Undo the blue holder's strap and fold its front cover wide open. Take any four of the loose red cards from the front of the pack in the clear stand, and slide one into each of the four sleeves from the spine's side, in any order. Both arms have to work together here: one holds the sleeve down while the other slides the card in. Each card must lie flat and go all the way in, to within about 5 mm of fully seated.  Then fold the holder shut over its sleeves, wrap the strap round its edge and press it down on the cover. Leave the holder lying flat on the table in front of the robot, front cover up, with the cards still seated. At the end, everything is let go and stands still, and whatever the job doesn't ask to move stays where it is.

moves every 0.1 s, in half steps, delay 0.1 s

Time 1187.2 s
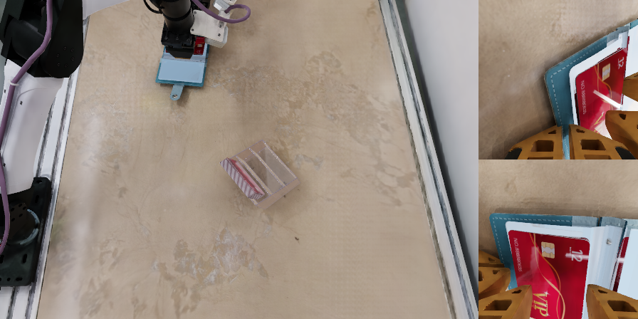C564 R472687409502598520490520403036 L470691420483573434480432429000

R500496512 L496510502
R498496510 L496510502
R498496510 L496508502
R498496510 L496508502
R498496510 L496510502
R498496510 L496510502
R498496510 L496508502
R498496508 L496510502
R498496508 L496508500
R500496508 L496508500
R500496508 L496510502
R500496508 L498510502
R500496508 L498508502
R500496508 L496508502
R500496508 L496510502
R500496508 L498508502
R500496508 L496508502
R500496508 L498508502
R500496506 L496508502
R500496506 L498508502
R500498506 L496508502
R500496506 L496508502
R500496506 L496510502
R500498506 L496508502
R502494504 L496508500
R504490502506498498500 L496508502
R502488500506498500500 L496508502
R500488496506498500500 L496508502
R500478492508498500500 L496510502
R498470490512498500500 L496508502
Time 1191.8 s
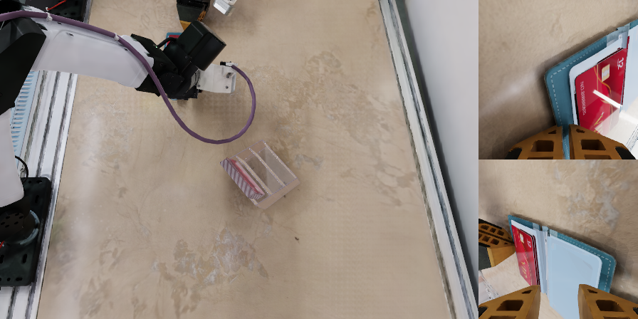C564 R477682389504572569491569428024 L470691420483573434480432429000

R504474480512498494500 L496510502
R502474484508498494500 L496508502
R500480484504500496500 L496510502
R502488482500502498500 L496510502
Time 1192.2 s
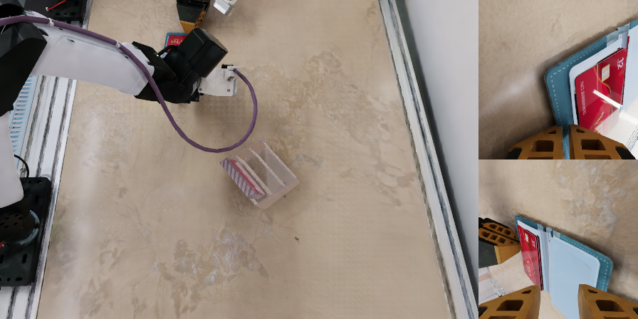C564 R477681388505569572492572432024 L470691420483573434480432429000

R500490482 L496508502
R500490482 L496508502
R500490482 L496510502
R500490482 L496510502
R500490482 L496510502
R500490482 L496508502
R502494486 L496508502
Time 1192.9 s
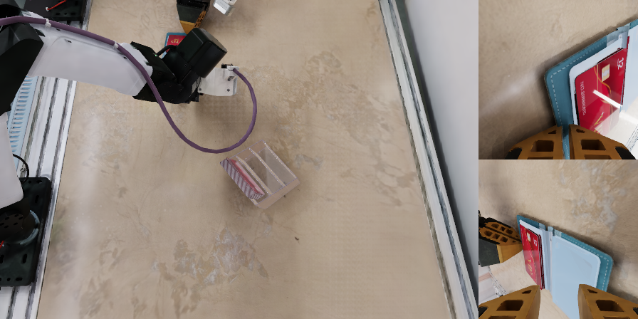C564 R477680388506569573492573432024 L470691420483573434480432429000

R498500492 L496508502
R496504494 L496508502
R496504494 L496510502
R494504494 L496508502
R496504494 L496510502
R494504494 L496510502
R496504494 L496508502
R496504494 L496508502
R496504494 L496508502
R496504494 L496510502
R496504494 L496508502
R496504494 L496510502
R496504496 L496508502
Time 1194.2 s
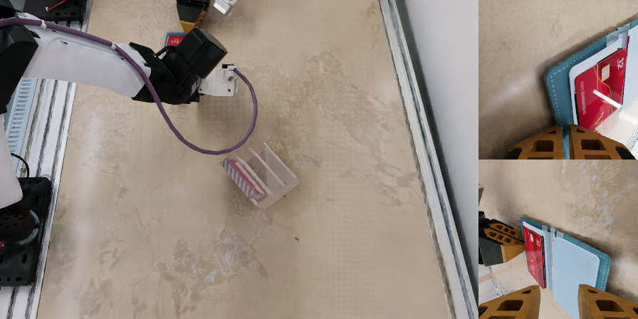C564 R478679387507568573493573432024 L470691420483573434480432429000

R496504496 L498508502
R496502498 L496508502
L496510502
L496510502
L498512504
L498514508506502498500
L496504504504502500500
L496496502502502500500
L498484500500500500500
L500474498
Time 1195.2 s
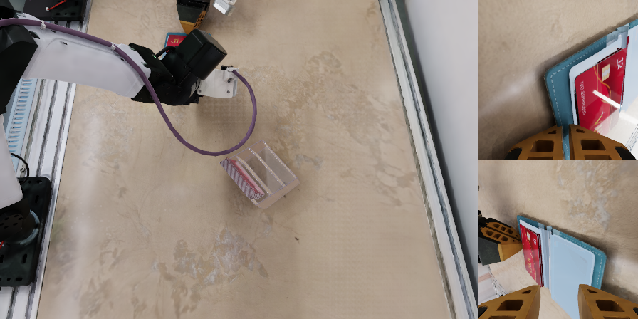C564 R478679386506569572492573432024 L470691420484573434480432430000

L500470496504490498500
L500468494508480498500
L496464486512470498500
L504460482516462494500
L507466468526470490500
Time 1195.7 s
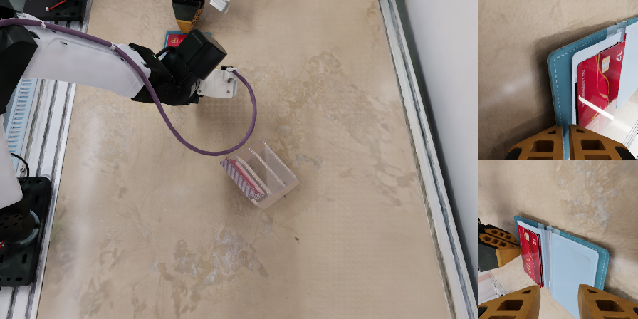C564 R477679386506569572492572432024 L468689420488574434488433427000

L507474460536478489500
L511478452540486487500
L511482456540488487500
L517482468534486487500
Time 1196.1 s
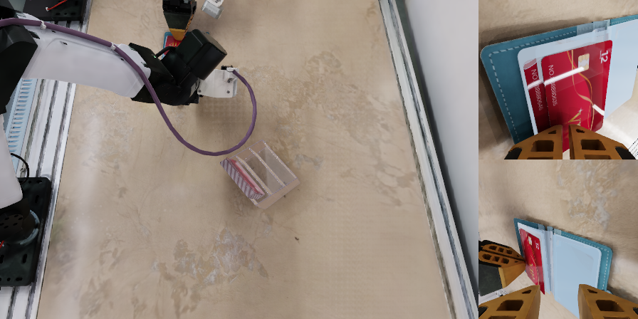C564 R477679386506569572492572432024 L465687411493583445490444417000

L516482480532486489500
L516482486528488489500
L514484488526490490500
L510484492524492492500
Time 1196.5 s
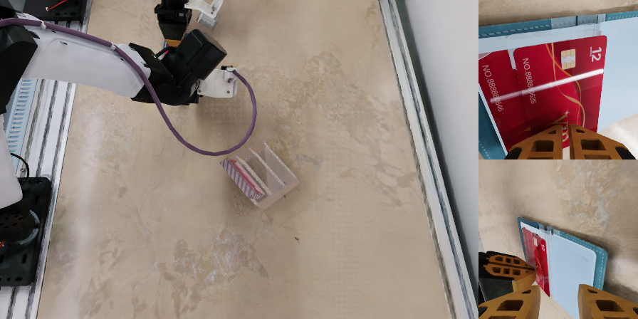C564 R477679386506569572492572432024 L464688407494589456492455411000

L506486492522492494500
L502486492520494494500
L500488492520494496500
L500488496516496496500
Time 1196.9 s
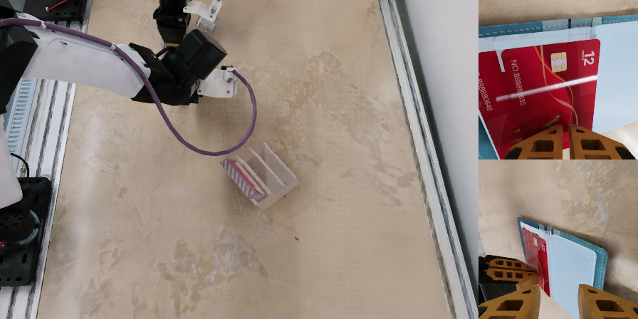C564 R477679386506569572492572432024 L464688405496593462493462408000

L500488498512496498500
L502486500508498496500
L504486498504498496500
L504486498504498496500
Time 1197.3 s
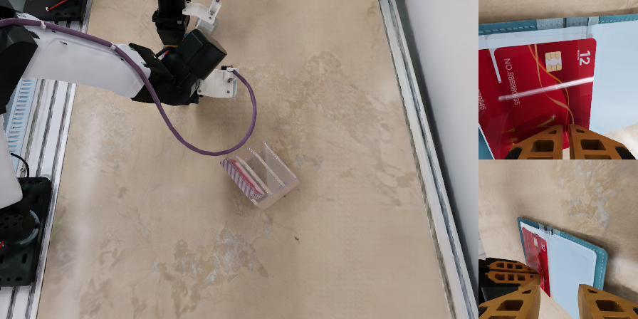C564 R477679386506569572492572432024 L463688405497593464493464407000

L504486498504498496500
L504486498504500496500
L504486498506500496500
L504486498506498496500
L504486498504498496500
L504486498504498496500
L504486498506498496500
L504486498506498496500
L504486498504498496500
L504486498504498496500
L504486498504500496500
L504486498506500496500
L504486498504498496500
L504486498504498496500
L504486498506498496500
L504486498504498496500
L504486498504500496500
L504486498504500496500
L504486498504498496500
L504486498506498496500
L504486498504498496500
L504486498504500496500
L504486498506498496500
L504486498506498496500
L504486498504498496500
L504486498504498496500
L504486498506500496500
L504486498504500496500
L504486498504498496500
L504486498506498496500
L504486498506498496500
L504486498504500496500
L504486498504498496500
L504486498506498496500
L504486498506498496500
L504486498504500496500
L504486498504498496500
L504486498504498496500
L504486498506498496500
L504486498506500496500
L504486498504500496500
L504486498504498496500
L504486498504498496500
L504486498504498496500
L504486498504500496500
L504486498506500496500
L504486498504498496500
L504486498504498496500
L504486498504498496500
L504486498504498496500
L504486498504500496500
L504486498504500496500
L504486498506498496500
L504486498506498496500
L504486498504498496500
L504486498504500496500
L504486498504500496500
L504486498504498496500
L504486498504498496500
L504486498506498496500
L504486498504498496500
L504486498504498496500
L504486498506500496500
L504486498504500496500
L504486498504498496500
L504486498504498496500
L504486498506498496500
L504486498506498496500
L504486498504498496500
L504486498504498496500
L504486498504500496500
L504486498506500496500
L504486498504498496500
L504486498504498496500
L504486498506498496500
L504486498504498496500
L504486498504498496500
L504486498504500496500
L504486498506500496500
L504486498504498496500
L504486498504498496500
L504486498504498496500
L504486498504500496500
L504486498504500496500
L504486498504498496500
L504486498504498496500
L504486500506498496500
L504486498504498496500
L504486498504500496500
L504486498504500496500
L504486498504498496500
L504486498504498496500
L504486498504498496500
L504486498504498496500
L504486498504498496500
L504486498504500496500
L504486498504500496500
L504486498504498496500
L504486498504498496500
L504486498506498496500
L504486498504498496500
L504486498504498496500
L504486498506500496500
L504486498504500496500
L500486504
L496484510504500498500
L496484512
L494484514
L494484516
L494484518
L494484522
L494484524
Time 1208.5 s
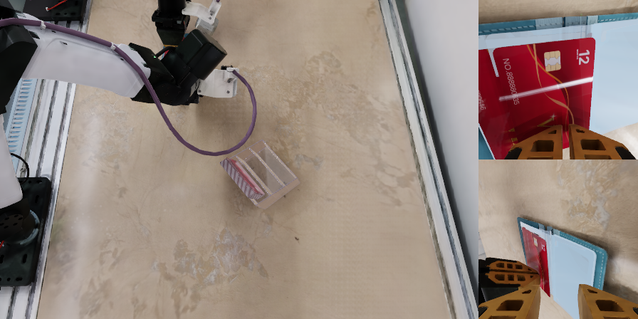C564 R477679386506569572492572432024 L463688405497593464492464407000

L494484522
L494484520
L500484516506498498500
L504486514506498496500
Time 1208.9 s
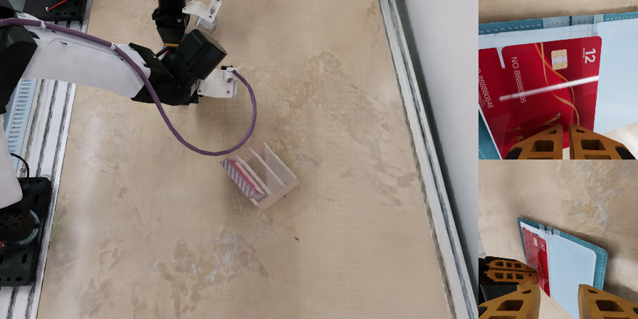C564 R477679386506569572492572432024 L463688406496593464492464407000

L504486514506496496500
L504486514506498496500
L504486514506496496500
L504486514506498496500
L504484514506496496500
L504484514506496496500
L504486514506498496500
L504486514506498496500
L504486514506498496500
L504484514506498496500
L504486514506496496500
L504486512506498496500
L504486512506498496500
L504486512506498496500
L504486512506498496500
L504484512506498496500
L504486510506498496500
L506486508504498494500
L508486506504498494500
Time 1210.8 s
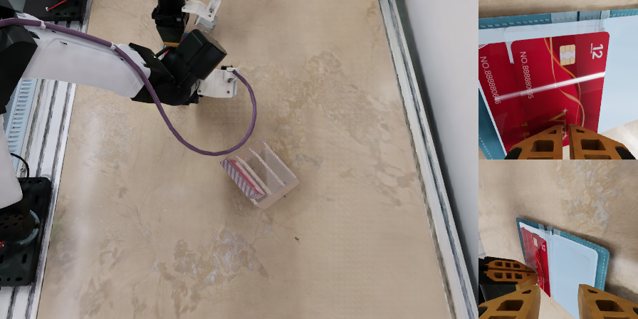C564 R477679386506569572492572432024 L463688407496594465493465407000

L508486506502498494500
L508486504502498494500
L508486504
L508486504
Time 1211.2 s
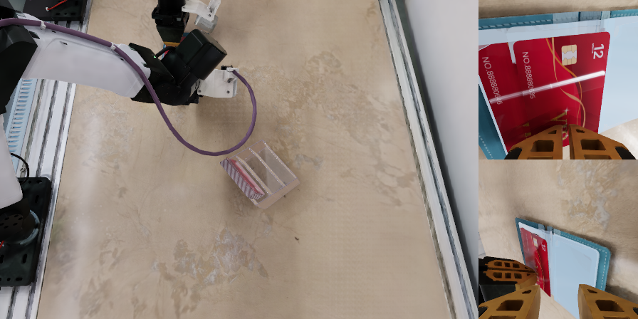C564 R477679386506569572492572432024 L463688407496594465493465407000

L508486504
L508486504
L506488504
L504492502
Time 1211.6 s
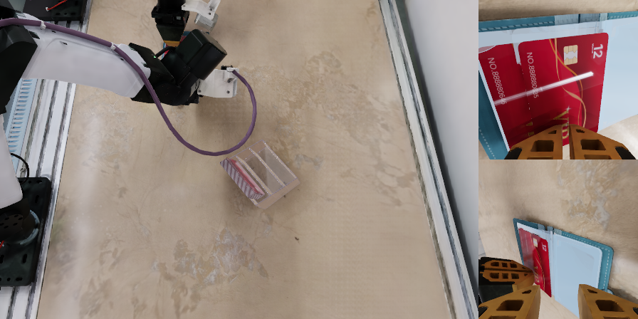C564 R477679386506569572492572432024 L463687407498594466492466406000

L504496500
hold
hold
R496510508500502500492 L504494516486500500500
R492520514500502500492 L505490534472500499500
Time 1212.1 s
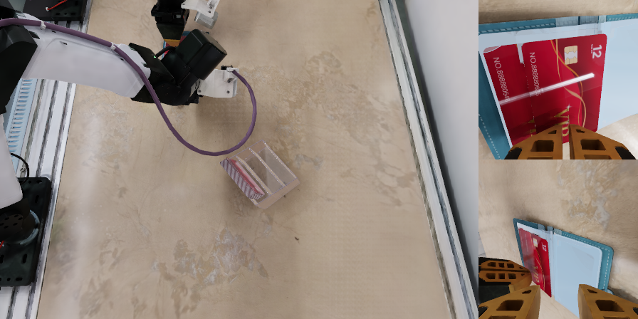C564 R477679386506569572492572432022 L464686408499594466492466406000

R490526518500504500491 L497488548462502503500
R488528526500502498495 L487486542456506505500
R489530530498502498494 L484486512464512503500
R491534528 L480488490472514501500
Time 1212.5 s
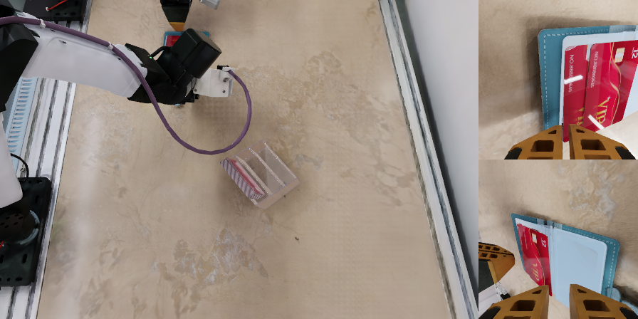C564 R475680388505568573491573432011 L465686419499590456498456410000

R492540526 L488490476482512500500
R490546524 L494494478486508500500
R494546526496504500494 L496494480490506500500
R498540526498504498494 L496494480490506500500
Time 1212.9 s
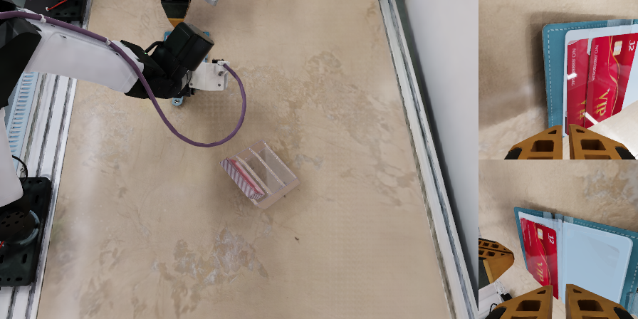C564 R473682392505568573492574433003 L465685420498587451496451413000

R504534522 L496494480490506500500
R506532520 L496494480490506500500
R506532520 L496494480490506500500
R504532522 L496494480490506500500
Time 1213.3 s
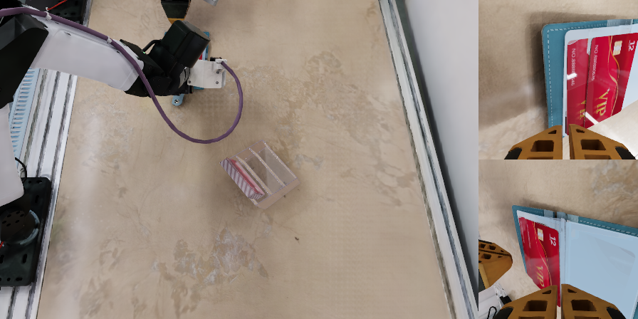C564 R472683395506567574492574433000 L465685420498587451496451413000

R504528520 L496494482490506500500
R508522516 L496494482490506500500
R512518514 L496496484492504500500
R510518508 L496496486492504500500
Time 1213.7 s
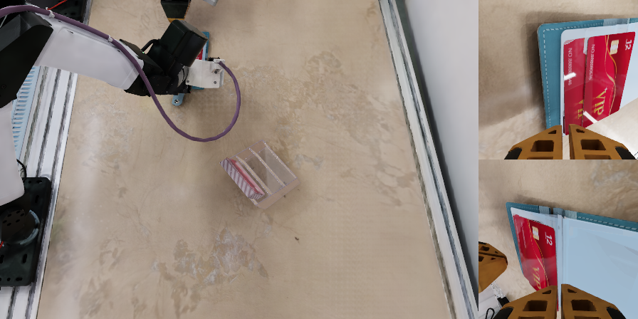C564 R471685396505568573492573432000 L465685419498587451495450413000

R504520506498500498500 L498496486492504500500
R504520506 L498496486492504500500
R504520506 L498498486492502500500
R504520506 L498498486494502502500
R504520506 L498498486494502500500
R504518506 L498498488494502500500
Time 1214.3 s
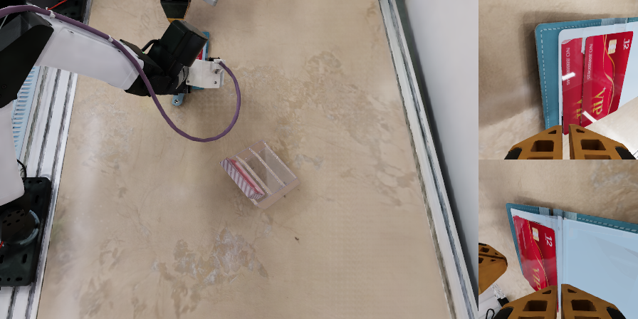C564 R471685396505568573491573432000 L465685419498587450495450414000

R504512506 L498498488494502502500
R506504504 L498498486494502500500
R506498504 L498498488494502500500
R506496504 L498498488494502500500
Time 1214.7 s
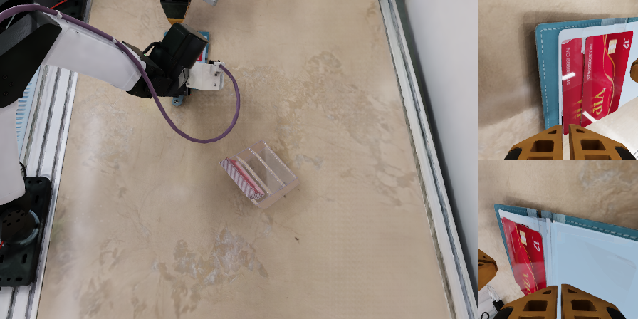C564 R471688397505569572491572432000 L465685419498587450495450414000

R504496502 L498498488494502500500
R504496502 L498498488494502502500
R502496502 L498498486494502500500
R502498502 L498498488494502500500
R504496502 L498498488
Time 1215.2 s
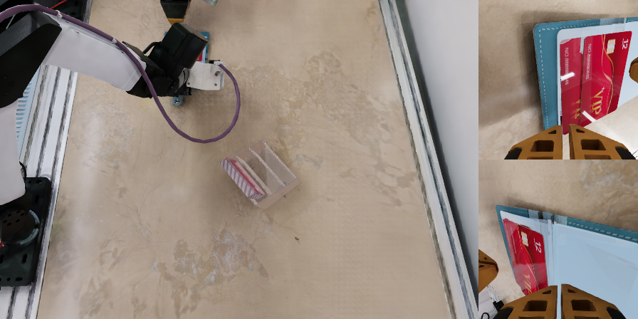C564 R471688397506569572492573432000 L465685419498586449495449414000

R502496502 L498498488
R502498502 L498498490
R502498502 L498498490
R502498502 L498500490
L498500490
R502498502 L498500490
L498500490
L498500490
L498500490
R502496502 L500500492
R502496502 L500500494
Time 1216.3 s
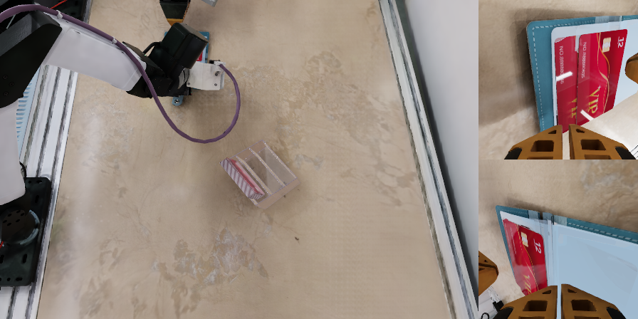C564 R471688397506569572492573432000 L464684418497585448495448415000

R502496502
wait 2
R502500502492500502514
R500504504482500502508
R498504504476500504511
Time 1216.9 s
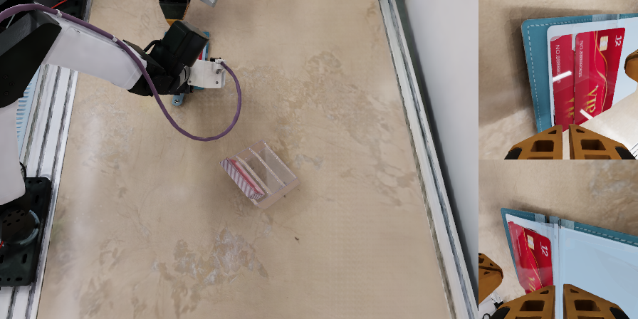C564 R472686398507569572492573432007 L464684417497585448494448415000

R492512498470500505500
R488518490466500507510
R486522486464500507507
R486522482464500507510
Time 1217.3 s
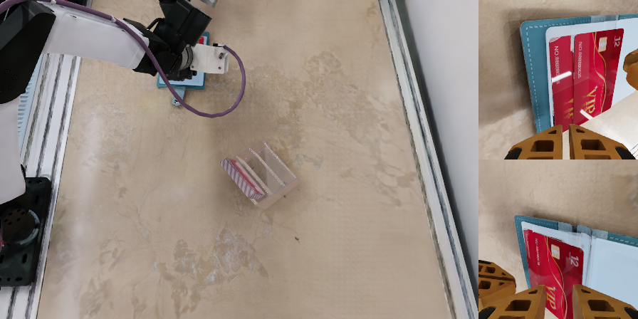C564 R473684402507575566493567426018 L464684417497585448494448415000

R484522482464500507507
R486524480468500509505
R486524478474500510500
R486524478480500510500
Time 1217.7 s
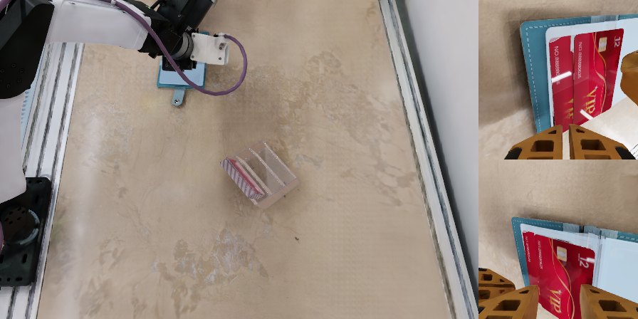C564 R473684404507581558492558419027 L464684417497585448494448415000

R486524478484502508500
R488520486488502506500
R488516490490500506500
R490514494492500506500
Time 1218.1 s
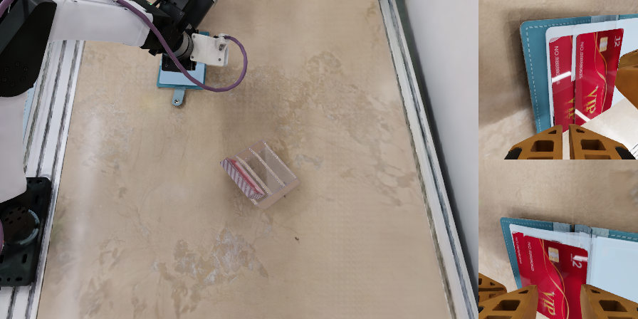C564 R473685403506584554491555417027 L464684417497585448494448415000

R492514494492502506500
R492514494492502506500
R492514496492502506500
R490516498492502506500
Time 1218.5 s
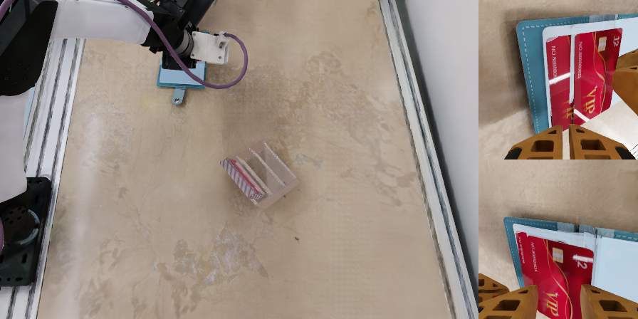C564 R473685404506584554492554417027 L464684417497585448494448415000

R490516498492502506500
R490516492492502506500
R490516488492502508500
R492514488494502506500
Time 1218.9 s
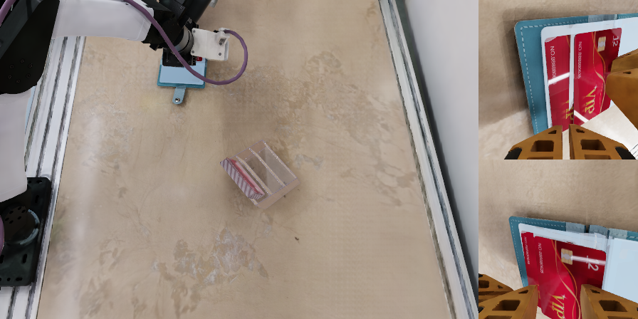C564 R473685406506584554492555417027 L464684417497585448494448415000

R492510488496500506500
R492510488496500506500
R492510488496500506500
R492510488496502506500
R492512488494502506500
R492510488496502506500
R492510488496500506500
R492510488496500506500
R492510488496500506500
R492510488494502506500
R492512488494502506500
R492510488494502506500
R492510488496500506500
R492510488496500506500
R492510488496500506500
R492512488494502506500
R492510488494502506500
R494510488494502506500
R494510488496502506500
R492510490496502506500
R494510490496502504500
R494510488496502504500
R494510488496502504500
R494510490496502506500
R492510490496500506500
R492510490496500504500
R494500490494502504500
R494492492494502504500
R494486492494502506500
R496480496
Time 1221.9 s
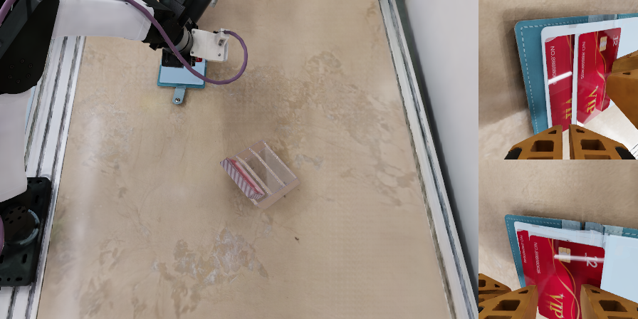C564 R472685405505585553492553416027 L464684417497585448494448415000

R496482492500500502500
R494488486504498500500
R494490480
R494488474
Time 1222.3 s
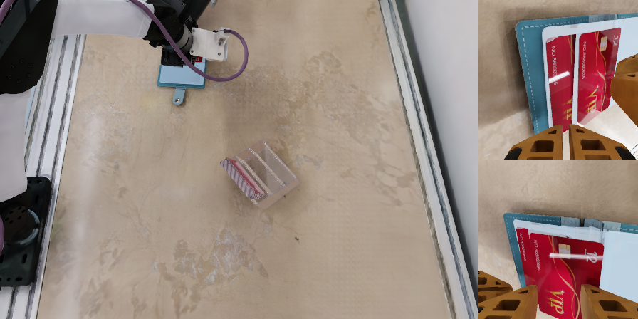C564 R472685405504586552491552415027 L464684417497585448494448415000

R498482480506498496500
R502476484508498496500
R504478490508498494500
R502482492508498496500
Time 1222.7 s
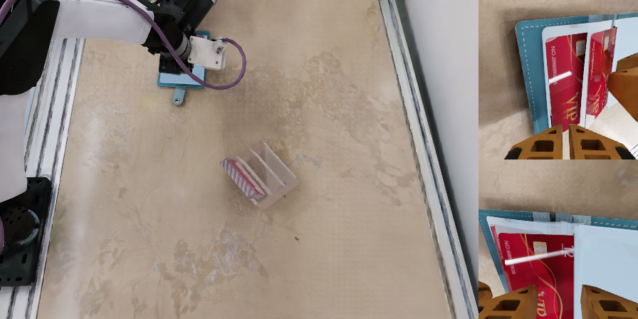C564 R471688402502587550490550414027 L464684417497585448494448415000

R502482494508496496500
R502486494508496496500
R502490494508498496500
R502494492506498496500
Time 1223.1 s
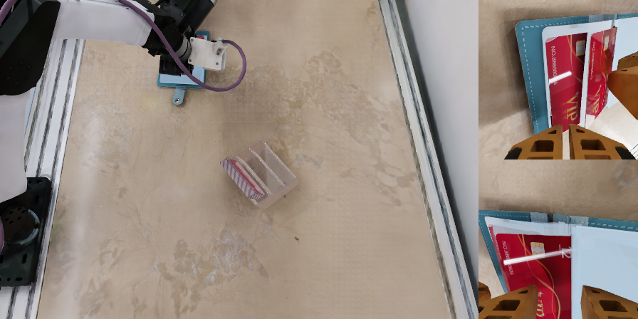C564 R471688402502586550490550414027 L464684417497585448494448415000

R500496492506498496500
R502496492504498496500
R502496492504498496500
R502492492
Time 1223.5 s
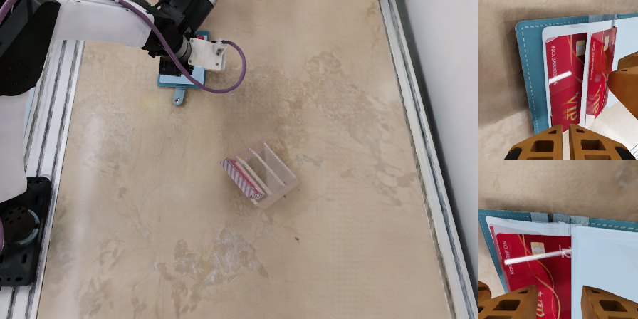C564 R471688402502586551490551415027 L464684417497585448494448415000

R502490492502500496500
R502490492
R502490492
R502490492
R502490492
R502490492
R502490492
R502490492
R502490492
R502492494
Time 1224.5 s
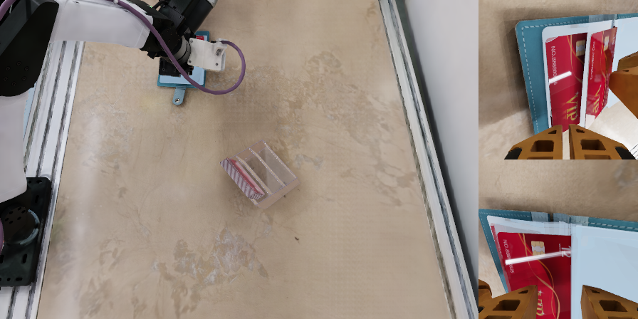C564 R471688401503585552490552415027 L464684417497585448494448415000

R502492498
R500492500
R500492502
R500492502
R500492502
R500492502
R500492502
R500492502
R500492502
R500492502
R500492502
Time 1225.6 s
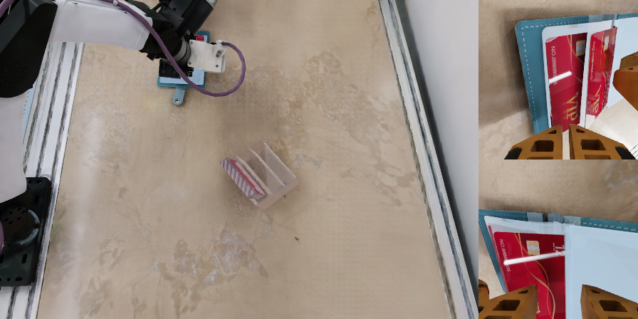C564 R471687400503586552491552415027 L464684417497585448494448415000

R500494502
hold
hold
hold
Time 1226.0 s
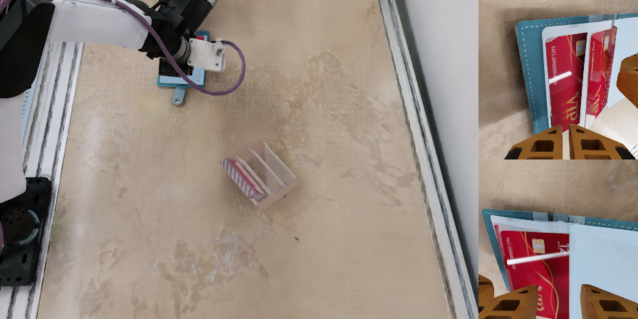C564 R471686401504585552491552415027 L464684417497585448494448415000

L502496492496500504500
L504490484494500506500
L516486474490500502500
L531478469488500494500
L535478467488498492500
